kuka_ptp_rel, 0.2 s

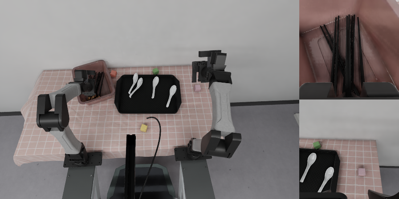R joints -11 75 78 -46 -9 -9, 336 -344 261, 73 1 -68, 2 -100 1, 73. L joints -2 105 62 -14 2 3, 405 281 37, 55 -6 -83, -10 -99 0, 10. Camera -171 -49 979, 48 -3 -88, -6 -100 0

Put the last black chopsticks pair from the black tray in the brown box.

L: PTP_REL {A1 -0.07, A2 -0.02, A3 0.12, A4 -0.11, A5 -0.05, A6 -0.06}
L: GRIP(6.5)
